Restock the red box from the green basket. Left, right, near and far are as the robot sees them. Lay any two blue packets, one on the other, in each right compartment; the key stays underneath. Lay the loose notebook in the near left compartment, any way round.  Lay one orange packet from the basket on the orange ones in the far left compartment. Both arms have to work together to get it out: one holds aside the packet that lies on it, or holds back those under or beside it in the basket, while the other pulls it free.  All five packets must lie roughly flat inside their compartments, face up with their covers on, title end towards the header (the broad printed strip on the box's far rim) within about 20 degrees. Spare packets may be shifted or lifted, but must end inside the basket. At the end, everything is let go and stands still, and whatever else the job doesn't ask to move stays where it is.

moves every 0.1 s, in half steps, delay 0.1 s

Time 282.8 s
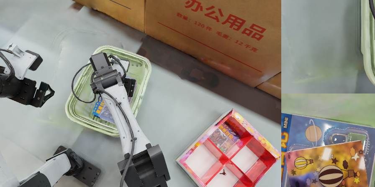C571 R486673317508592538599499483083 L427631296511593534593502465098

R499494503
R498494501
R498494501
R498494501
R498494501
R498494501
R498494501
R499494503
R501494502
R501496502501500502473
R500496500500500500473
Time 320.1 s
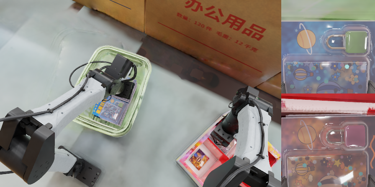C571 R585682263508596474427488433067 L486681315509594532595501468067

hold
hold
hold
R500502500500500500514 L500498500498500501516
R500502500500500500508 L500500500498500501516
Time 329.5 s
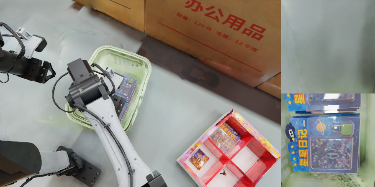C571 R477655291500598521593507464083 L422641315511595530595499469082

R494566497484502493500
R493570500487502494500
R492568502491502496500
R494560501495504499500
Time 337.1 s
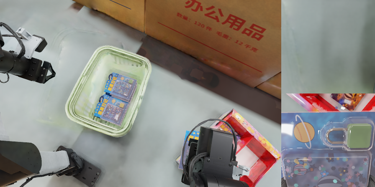C571 R548642243515596525478528407067 L422641315511595530595499469082

R553514464508518502490
R555514463508518502490
R557514462508520502490
R547512470507514500490
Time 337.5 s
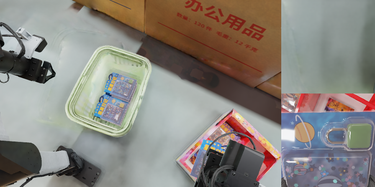C571 R556644237517596523464528411067 L422641315511595530595499469082

R547514470507516500490
R551514468507516500490
R559516463507522500490
R558516461506522499490
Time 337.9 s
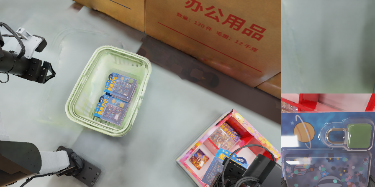C571 R567646230518596521448528419067 L422641315511595530595499469082

R551516468506516499490
R546516473504514500490
R532514483504508500490
R525512487504506500490
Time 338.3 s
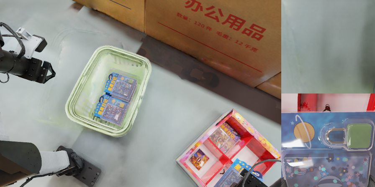C571 R574648224519596519438527427067 L422641315511595530595499469082

R523510489505504497490
R524510486503506498490
R521512488503504498490
R517510490503504498490
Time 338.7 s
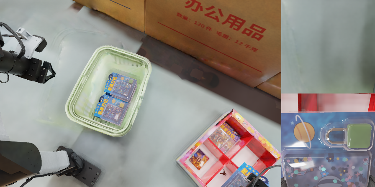C571 R578649222520596519434527430067 L422641315511595530595499469082

R515510491503504498490
R512508493
R513510490502502499490
R513510490502502499490
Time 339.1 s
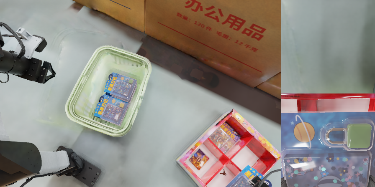C571 R579650221520596519431527432067 L422641315511595530595499469082

R509508492
R505504497
R504504500
R503502501
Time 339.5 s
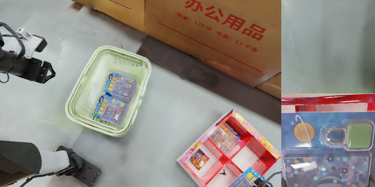C571 R580650220519597518430526434067 L422641315511595530595499469082

R504502500
R503502498
R502502499
hold
hold
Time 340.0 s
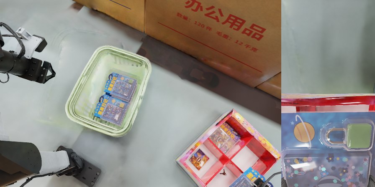C571 R581651220519596519431527433067 L422641315511595530595499469082

hold
hold
hold
hold
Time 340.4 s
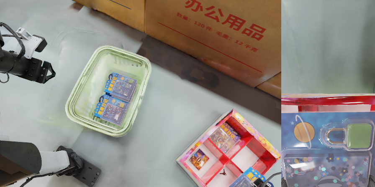C571 R581651220520596520431528433067 L422641315511595530595499469082

hold
R498502508509500504490
R494504517518498510490
R495506519524498514490
R496508521526498517490
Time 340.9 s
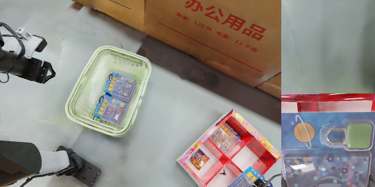C571 R580651221517595525430530435067 L422641315511595530595499469082

R498512520527500519490
R498514520526500520490
R498518520526500520490
R499518517525498518490
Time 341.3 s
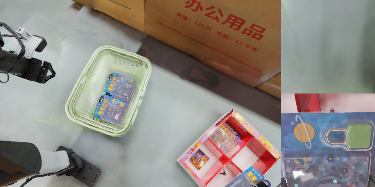C571 R581653221511593535426531440067 L422641315511595530595499469082

R499524514522500517490
R500530512518500515490
R499540505512500512490
R500546500503500510490
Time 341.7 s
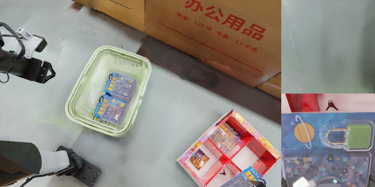C571 R580658222504590543423530444067 L422641315511595530595499469082

R498548497497498506490
R497548495494498506490
R495546491489496504490
R493546488485496506490
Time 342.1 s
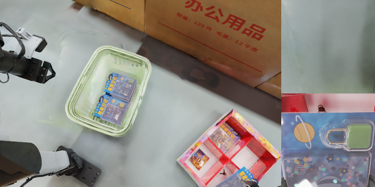C571 R579665221501591542422527444067 L422641315511595530595499469082

R498542489482496506490
R498542492483494507490
R500538496481494507490
R500536496481494507490
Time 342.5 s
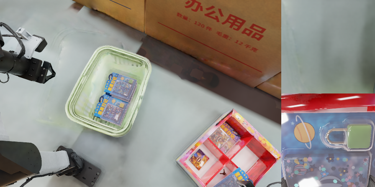C571 R579670220498593536423522440067 L422641315511595530595499469082

R500534493478496506490
R499530494478498506490
R497528495478500506490
R497524495478500506490
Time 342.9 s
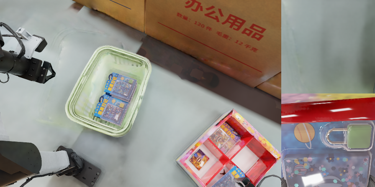C571 R579674220496596528425516436067 L422641315511595530595499469082

R497522495478500506490
R497520495478500506490
R500518496479502503490
R502514496478502502490
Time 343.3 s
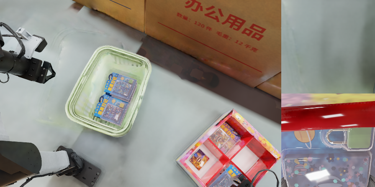C571 R579677220494598521426510433067 L422641315511595530595499469082

R503512498478502502490
R503512498478502502490
R506510499478502499490
R508508498478502499490
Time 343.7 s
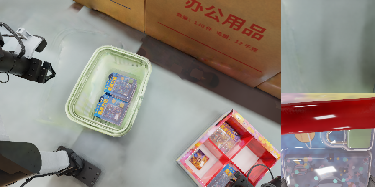C571 R578680220492599511427502431067 L422641315511595530595499469082

R508508498478502499490
R510510497478504499490
R508510498478504499490
R508510498477504497490
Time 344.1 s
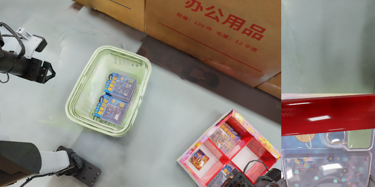C571 R578682221493600505428498431067 L422641315511595530595499469082

R509512499477502497490
R509514499477504497490
R509514499477504497490
R508514498477504497490
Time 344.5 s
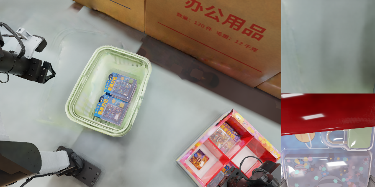C571 R578685221493600495428492431067 L422641315511595530595499469082

R508510498482504497490
R507508496483504499490
R507508496483502499490
R503508498484500500490
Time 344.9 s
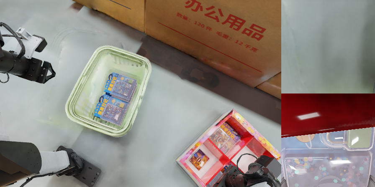C571 R578687221493599490428488431067 L422641315511595530595499469082

R500508500485500502490
R502504499489500502490
R503500498491502501490
R503498498491502501490
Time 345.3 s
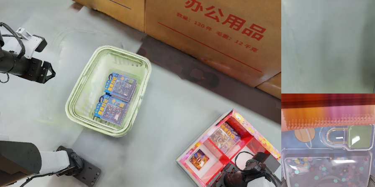C571 R578688222492599487429486431067 L422641315511595530595499469082

R502498496491502501490
R502498496491502501490
R501498497491502501490
R500496496491502501490
R496498493494502501490
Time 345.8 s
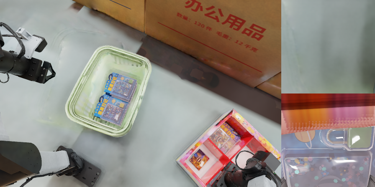C571 R579688222493599486429485431067 L422641315511595530595499469082

R496498493
R496498493
R495500496
R499500498
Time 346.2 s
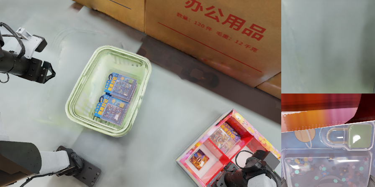C571 R578688222493598484428483432067 L422641315511595530595499469082

hold
hold
R500500500500500500514
R500500500500500500508
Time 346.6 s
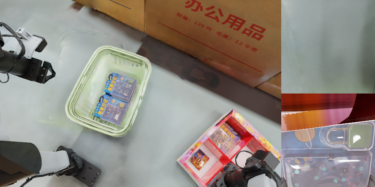C571 R578688222492598484428483432069 L422641315511595530595499469082

hold
hold
hold
hold
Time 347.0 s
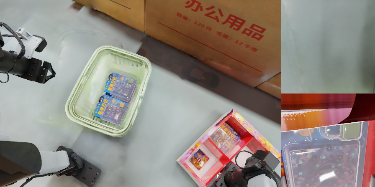C571 R578688222492598484428483432074 L422641315511595530595499469082

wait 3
R512488493504496495500
R524478486507494491500
R526452485510490485500
R527430486514488480500
R512412500514482480500
R496406509511480484500
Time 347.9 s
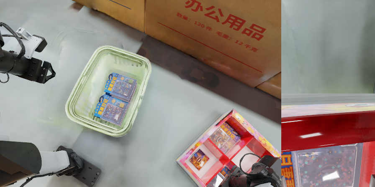C571 R581682220499599488429491430074 L422641315511595530595499469082

R479410519505478488508
R466414525501476490508
R451418538501468490505
R440420545503464489500
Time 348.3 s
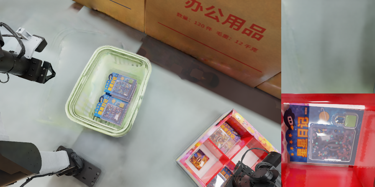C571 R579668224507599492437498422082 L422641315511595530595499469082

R436432549505464488500
R439442550505466488500
R453458539505474488500
R454464541505476488500
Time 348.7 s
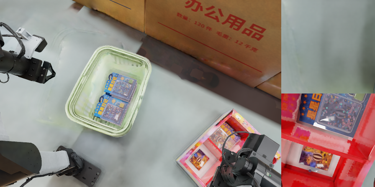C571 R569658233514599496456502410082 L422641315511595530595499469082

R453464546506474487500
R456464544507476489500
R455464550509474488500
R452466549507472489500
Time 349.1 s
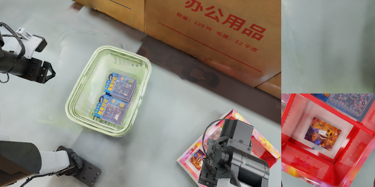C571 R560654241519598500472505404082 L422641315511595530595499469082

R456472547506472490500
R455474550506472490500
R453476551504470491500
R457478549504472491500
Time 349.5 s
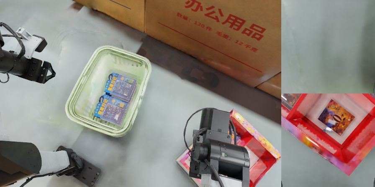C571 R551649249522597505491507401082 L422641315511595530595499469082

R453476554507470491500
R450476553506468490500
R455478550504470491500
R450478553504468491500
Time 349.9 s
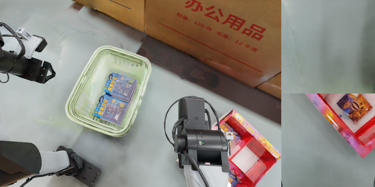C571 R543647256524597510505509401082 L422641315511595530595499469082

R449478556504464491500
R452480549504466491500
R450478553504464491500
R448476554504464491500
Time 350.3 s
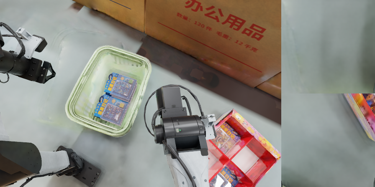C571 R534644264525596515522509403082 L422641315511595530595499469082

R453478551504466491500
R449480551504464491500
R447480552504462491500
R451480547504466491500
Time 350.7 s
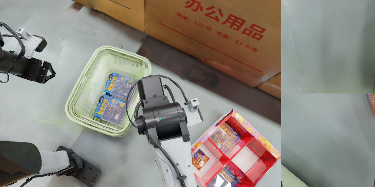C571 R526641271526595520538509408082 L422641315511595530595499469082

R447480552504464491500
R445480553502462492500
R451482550502464492500
R446486550502462492500
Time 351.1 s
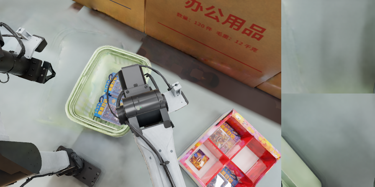C571 R517638280524594526554509416082 L422641315511595530595499469082

R443486552503460489500
R451488547504464491500
R444490551505462492500
R444492554505460492500
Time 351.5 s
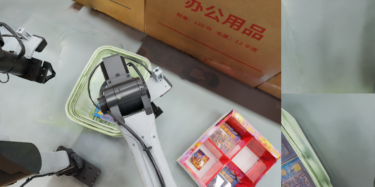C571 R508636287523593530569507428082 L422641315511595530595499469082

R454490548506468494500
R449496551506468494500
R444500554508466493500
R436506565511462496500
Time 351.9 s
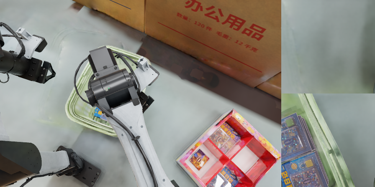C571 R500635295519592535579507439082 L422641315511595530595499469082

R434516565511460496500
R439522562511464496500
R440522563513466499500
R441526558514468501500
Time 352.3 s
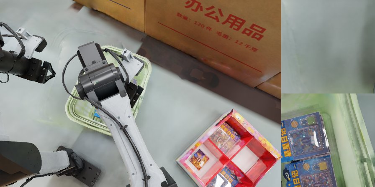C571 R492639302517591539588504453082 L422641315511595530595499469082

R445528553514472501500
R457524542511478503500
R461526537509480504500
R464530533508482502500
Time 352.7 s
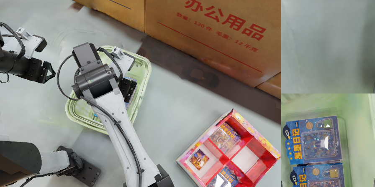C571 R488642306514589543592505461082 L422641315511595530595499469082

R466532529506484503500
R465524528508484505500
R467518527508486505500
R468518524508488505500
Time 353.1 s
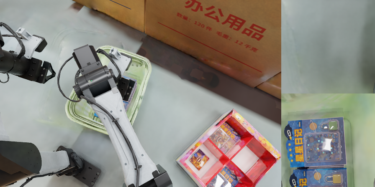C571 R487646308513589544594503465082 L422641315511595530595499469082

R470518520506488506500
R472524516503490505500
R476522514502490503500
R478518513503492505500
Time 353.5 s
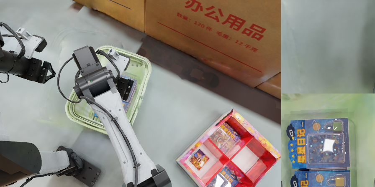C571 R486648309512589544594503467082 L422641315511595530595499469082

R478516513503492505500
R477514511503492505500
R478508513505492504500
R478508513505492504500
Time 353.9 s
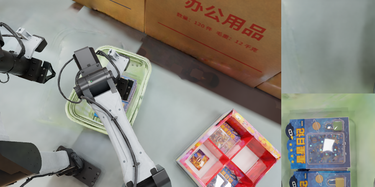C571 R485649309512589544594503467082 L422641315511595530595499469082

R479508512503492505500
R480506509503494505500
R486504508
R493506504
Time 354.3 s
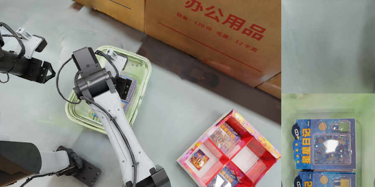C571 R483649310510588546595505470082 L422641315511595530595499469082

R497504502
hold
hold
hold
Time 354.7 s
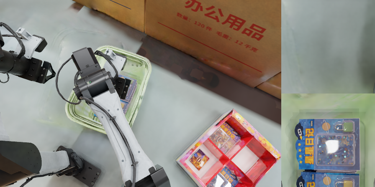C571 R482650310509588546595506471082 L422641315511595530595499469082

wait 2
R505514509
R507528517
R512548516494502497500
R517564513488502495500
R520566514485502495500
R524558516488504495500
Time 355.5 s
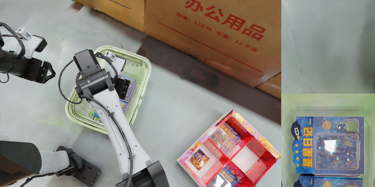C571 R482658312510590543596503471082 L422641315511595530595499469082

R521546520494504497500
R516536523
R511528523
R510528522
